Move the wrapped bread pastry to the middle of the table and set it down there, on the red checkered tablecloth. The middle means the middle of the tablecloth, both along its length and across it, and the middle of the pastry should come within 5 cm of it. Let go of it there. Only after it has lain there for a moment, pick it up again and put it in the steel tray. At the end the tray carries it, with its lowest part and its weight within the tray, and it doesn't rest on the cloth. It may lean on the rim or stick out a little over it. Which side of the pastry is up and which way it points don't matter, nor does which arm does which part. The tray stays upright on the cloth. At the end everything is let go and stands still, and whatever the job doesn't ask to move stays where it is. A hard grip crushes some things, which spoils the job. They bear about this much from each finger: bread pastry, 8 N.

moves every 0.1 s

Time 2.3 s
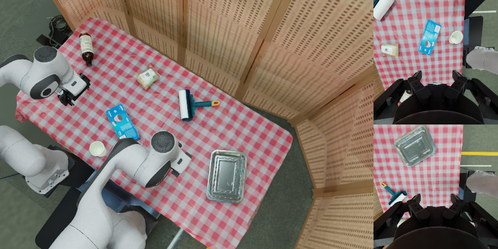C573 R477791298499600499442499418085e408705202 L378793368499600496440496420085e308704277

L508505507500492500500
L516510514500484500500
L526517521500479500500
L532522526499478501500
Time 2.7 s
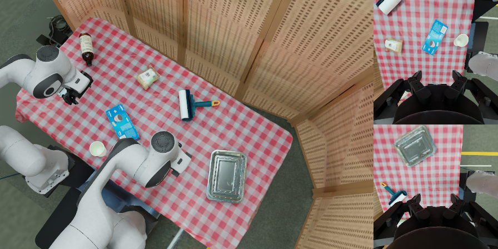C573 R477791298499600499442499418085e408705202 L382794372501600498452499412085e311703280

L534524527499480501500
L536525529498480501500
L537525531498480501500
L536524530498480501500
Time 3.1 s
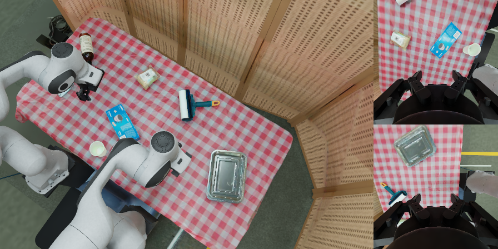C573 R477791298499600499442499418085e408705202 L391800379501600499470500405085e321698291

L537524531498480501500
L538525531498480501500
L537525530498480500500
L538526531498480500500
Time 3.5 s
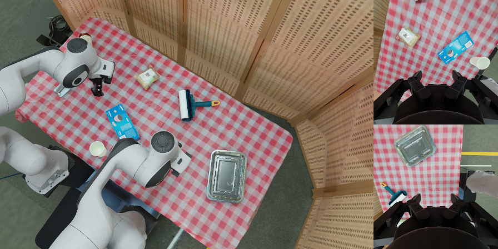C573 R477791298499600499442499418085e408705202 L401806388501600499488500401085e330697303

L538526531498480500500
L537525531499481501500
L537526532499481501500
L537526533499480502500
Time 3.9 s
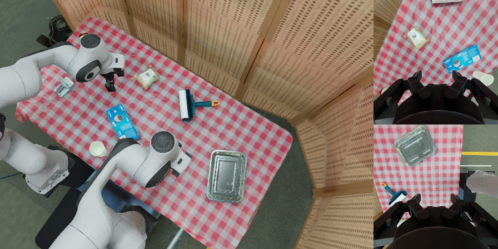C573 R477791298499600499442499418085e408705202 L411812396502600499508499400085e339698315

L536526533499481502500
L536527533500481502500
L537528534500481501500
L536528532500481501500
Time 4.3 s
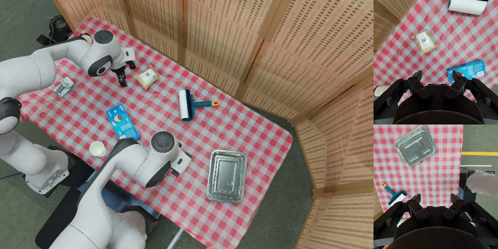C573 R477791298499600499442499418085e408705202 L420818404502600499527499404085e346702327

L537530531500481501500
L537532531500481502500
L536532530500482502500
L533534528500482502500
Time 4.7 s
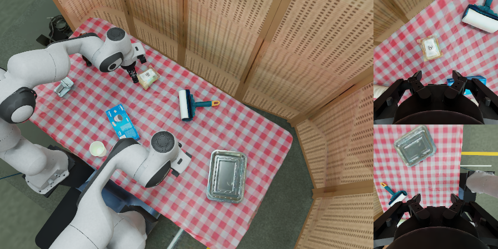C573 R477791298499600499442499418085e408705202 L429825412502600499544498410085e354707337

L529534526501483502500
L524532523501485502500
L520529520501487502500
L515523516501490501500
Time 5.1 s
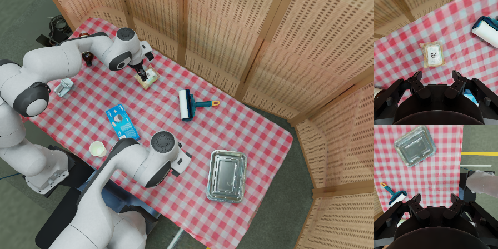C573 R477791298499600499442499418085e408705202 L435833417501600499557498418085e360713344

L511520513501490501500
L507518510501490501500
L505516507501491502500
L505516506501491502500
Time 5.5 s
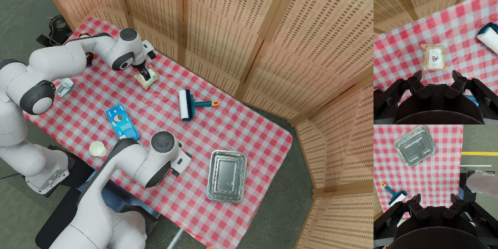C573 R477791298499600499442499418085e408705202 L437837419501600499564498423085e362716346

L505515505501492502500
L505515505501492501500
L504516505501492501500
L503513505501494501500
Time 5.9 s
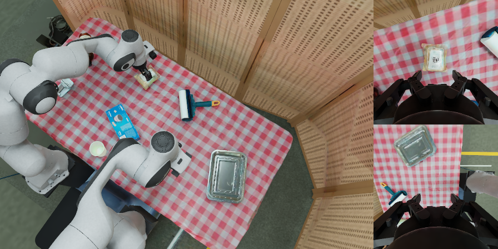C573 R477791298499600499442499418085e408705202 L437840419501600499569499428085e364718347

L503510504501496501500
L503507504
L503506503
L503506503
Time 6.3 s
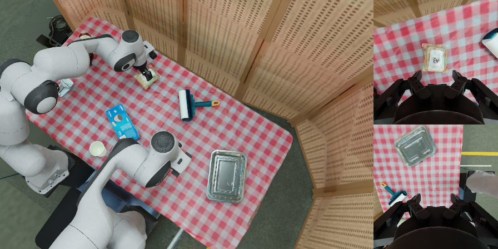C573 R477791298499600499442499418085e408705202 L437841420501600499570499429085e364718348

L503506503
L502506503
L502504502
L501502502
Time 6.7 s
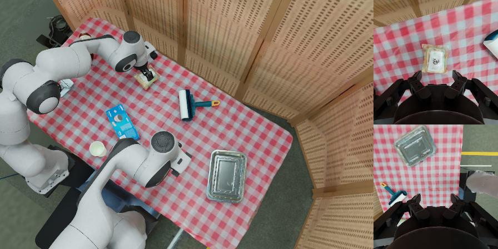C573 R477791298499600499442499418085e408705202 L438842420500600500571500430085e365719348

L500500501
hold
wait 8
L503507504500503500500
L507515510500505500500
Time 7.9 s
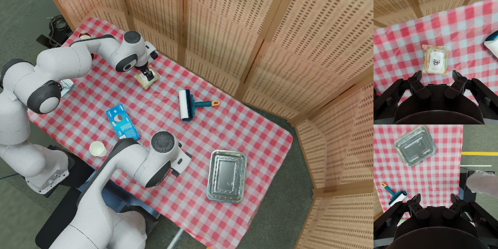C573 R477791298499600499442499418085e408705202 L438842421500600500571500429085e366720349

L510529513500507500500
L513542516500508500500
L511537513500507499500
L509535511499505499500
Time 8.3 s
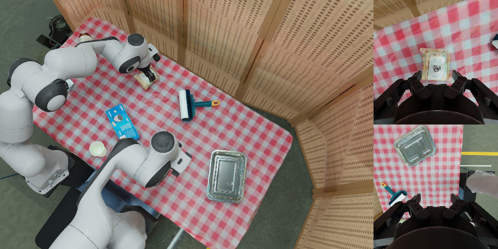C573 R477791298499600499442499418085e408705202 L440851423499600501567501426085e369725352

L507529508499504499500
L505523507500503499500
L504520506
L503513506
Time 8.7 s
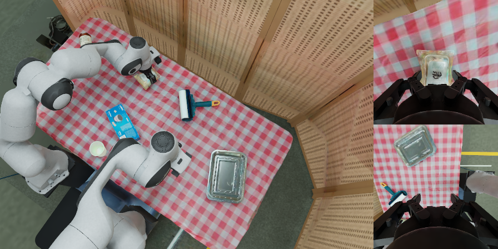C573 R477791298499600499442499418085e408705202 L441857424500600500566500425085e371729355

L503508505
L503504505
L503503504
L503503504500502500478
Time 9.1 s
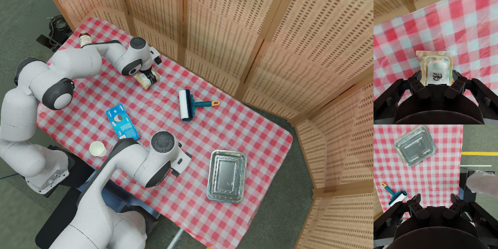C573 R477791298499600499442499418085e408705202 L441859424500600500566500425085e371730355

L502503503500502500478
L502503502500501500481
L501502501500501500490
hold
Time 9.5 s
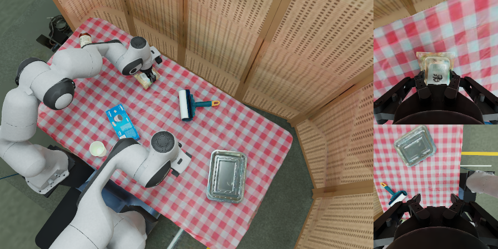C573 R477791298499600499442499418085e408705202 L442859425500600501565501424063e372730356

L500503499
L499502499
L499502499
L499502499
L499502499
L499502499
L499502499
L500488499
L500474499
L499461499
L499449498
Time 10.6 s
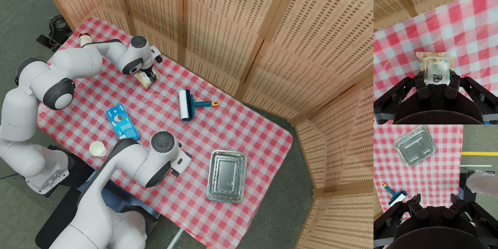C573 R477791298499600499442499418085e408705202 L442857426500600501565501424063e371730355

L498453496
L497463495
L497475493
L496484492
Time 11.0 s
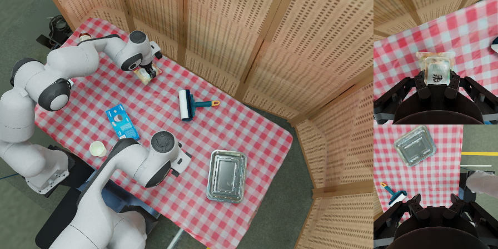C573 R477791298499600499442499418085e408705202 L443849427500600502564502424063e370726353

L496487492
L496488493
L497489495
L497493496
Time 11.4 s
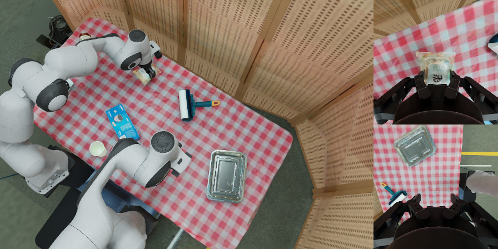C573 R477791298499600499442499418085e408705202 L442846425500600501565501424063e369725352

L498497498
hold
L500502500
L501502501
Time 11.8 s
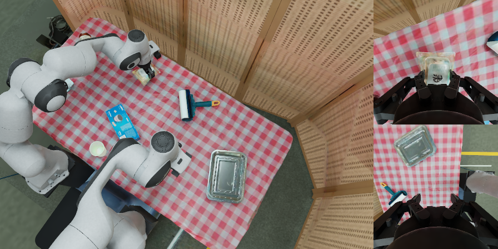C573 R477791298499600499442499418085e408705202 L441846425500600500565501424063e368724351

L501501502
L502501502
L502501502
L502501502
L502501502
L502501502
L502501502
L502490496
L503479491
L504475476
L504474462
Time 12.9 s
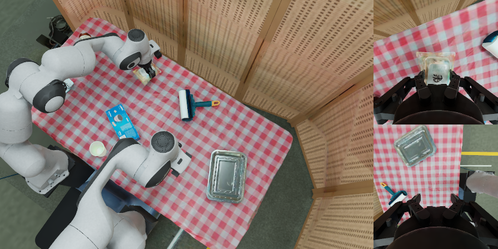C573 R477791298499600499442499418085e408705202 L443843424501600501564500423063e368723350

L501477450
L499484444
L497490442
L496494443
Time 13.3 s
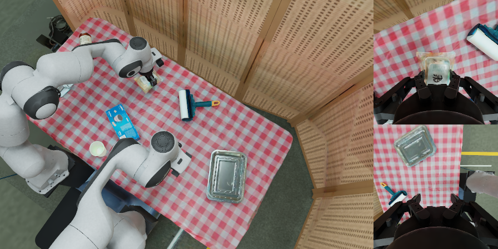C573 R477791298499600499442499418085e408705202 L446838408500600500563500422063e366716343

L495496459
L496497460501497499500
L497497459501497499500
L498497454501497499500
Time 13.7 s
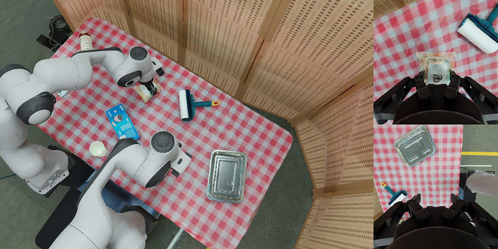C573 R477791298499600499442499418085e408705202 L446838397499600499563500423063e365713338

L498497463502497499500
L499496460502498499500
L499496458502498499500
L500497453502498499500
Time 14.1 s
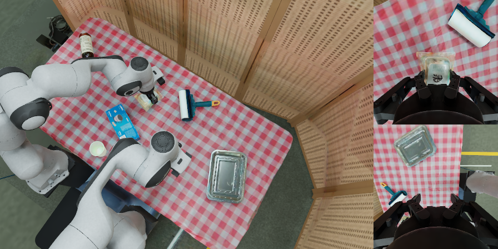C573 R477791298499600499442499418085e408705202 L448838385499600499563500423063e364710333

L499497463502498499500
L499502463502498499500
L498508463502497499500
L499513458502497499500
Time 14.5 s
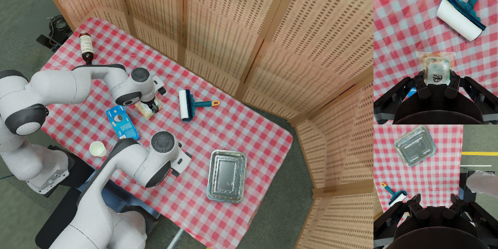C573 R477791298499600499442499418085e408705202 L449839374500600499564499423063e364709330

L498510468
L498518474
L498527480
L498533483
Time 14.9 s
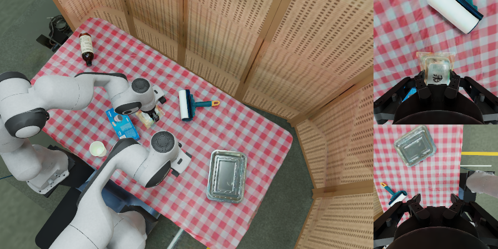C573 R477791298499600499442499418085e408705202 L449845365500600499564499423063e366709328

L499538488
L500539493
L501534498
L501528501
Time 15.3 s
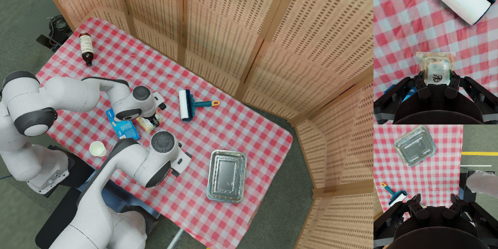C573 R477791298499600499442499418085e408705202 L449855362500600498565499424063e370712330

L501518503
L502510503
L503504503503499500522
L503501503503499500522
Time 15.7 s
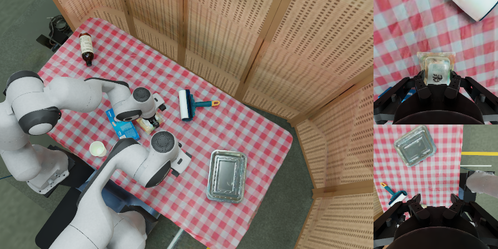C573 R477791298499600499442499418085e408705202 L448858362500600498565499424070e372714331

L504501503503499500519
L503502502502500500511
L501502501
L500503501
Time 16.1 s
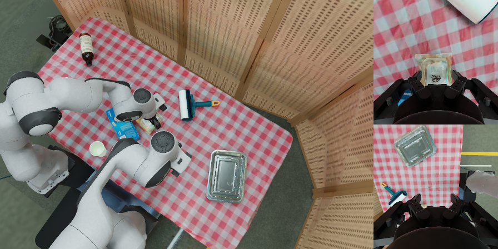C573 R477791298499600499442499418085e408705202 L449858362500600501565501424084e372714331

L500503501
L500502501
hold
hold
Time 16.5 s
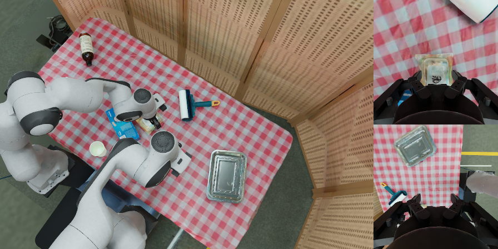C573 R477791298499600499442499418085e408705202 L449858363500600501565501424084e372714331

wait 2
L500486499
L500472499
L498458499
L495446497
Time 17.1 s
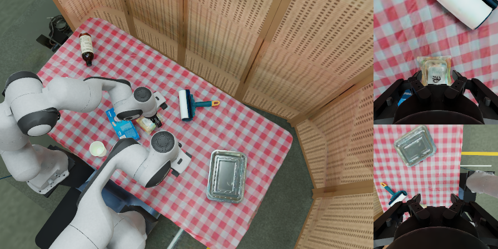C573 R477791298499600499442499418085e408705202 L451853364501600502565501424084e370713330

L492440495
L491452493
R497503505500495500500 L486454492
R495507510500490500500 L482456492497501501500
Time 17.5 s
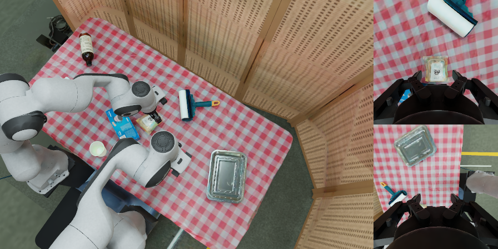C573 R477791298499600499444499417085e409705202 L451839365501600503566502425084e363707325

R492510515500486500500 L478453492496501501500
R494510515500488500500 L478461492497501501500
R492515521500488500500 L472461492497501501500
R490519526500486500500 L466461492497501501500
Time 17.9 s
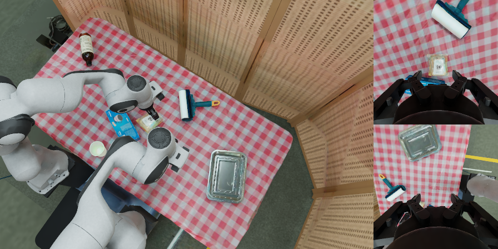C573 R474792302500600500454500411085e411704203 L448828366501600503566502425084e356703321

R487523531500484500500 L461458492497501501500
R488520526500487500500 L465466492497501501500
R487521528500487501500 L460468492497502501500
R487521530500486501500 L455470492497502501500
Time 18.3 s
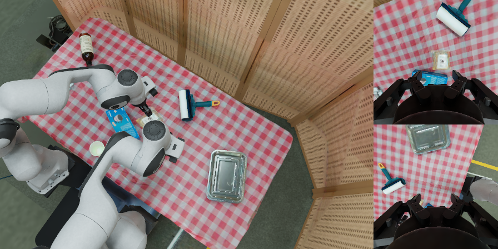C573 R471797309501600499466500406085e415701208 L441818366501600503566502425084e348700316

R485523534500485501500 L449470492497502501500
R487519529500488502500 L456476493497501501500
R486519531500488502500 L453478493497501500500
R487519533500486502500 L450480493497501500500
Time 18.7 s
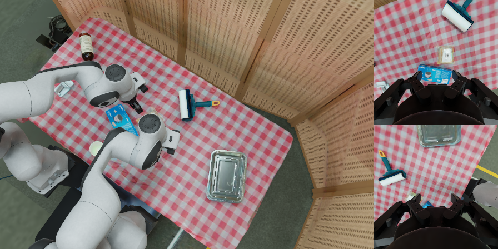C573 R467802315501600499477500403085e419699212 L433812367500600503566502425084e340697311

R485520537500485502500 L445481493497501500500
R487517532500488502500 L453484492497501500500
R487519533500487502500 L451484491497502500500
R486520535500486502500 L449483491497502500500
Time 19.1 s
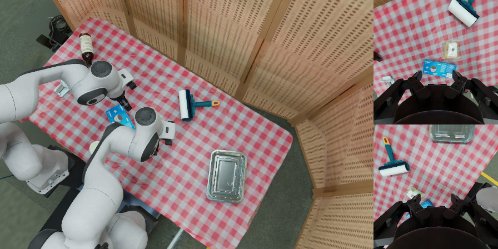C573 R463807323502600499492499400085e423697221 L420807368500600503566502425084e330697304

R484522538500485502500 L445483492497502500500
R487519532500488502500 L454486491497501500500
R486520533500488502500 L453485491
R486521534500487502500 L451485491
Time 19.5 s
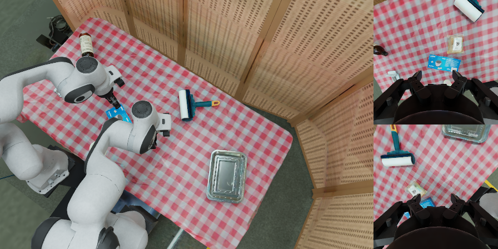C573 R459812331502600499505499400085e426697229 L409803369500600502566502425084e321697298

R485522537500485502500 L446484492
R487519532500488502500 L454487492
R487521533500487502500 L452487492
R487522534500486502500 L450487492
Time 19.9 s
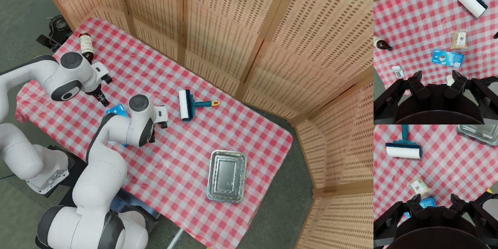C573 R455817338501600499518499402085e429697238 L398798370500600501567501426084e313699291

R485525537500484502500 L446486493
R488521531500488501500 L455489493
R487525533500487501500 L459490492
R486528536500484501500 L461491491
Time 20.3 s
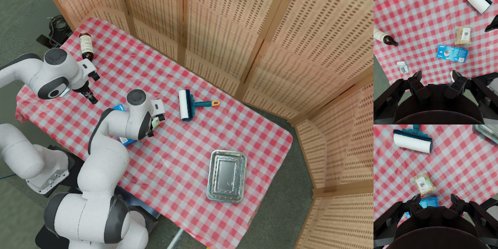C573 R450822346500600500531500405085e432698247 L387794371500600501567501426084e307702285

R487529536500484500500 L463493491499503500500
R488532535500483500500 L471496491
R490532531500484500500 L480499490
R493530527500485500500 L486501489
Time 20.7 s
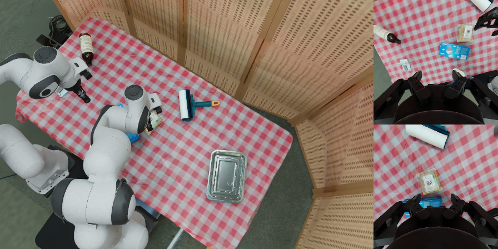C573 R446830353499600499545500411085e434701257 L381792371501600501567500425084e303704281

R495527524500487500500 L489503490499503501500
R497521520501490499500 L492502492
R498518516501490499500 L494501495
R499516512501490499500 L497500497
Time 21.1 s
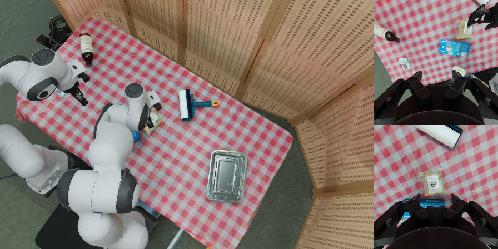C573 R445835357499600499553500415085e435703263 L378793369500600500565500424084e302706279

R499515510501490499500
R500515509501491499500
R500514509501491499500
R500514509501491499500
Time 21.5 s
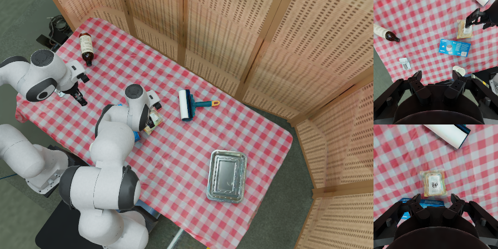C573 R444838358499600500559500419085e436704265 L378793368500600501565500424084e301706278

R500513508501492500500
R500510508500494500500
R501508507500496500500
R501506508501497499500
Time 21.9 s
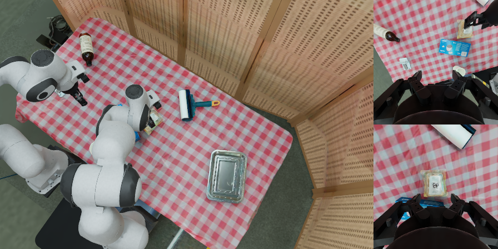C573 R444840358499600499563500422085e436705267 L378793368500600501565501424084e301706278

R501505507
R501504506
R501504506
R501504505
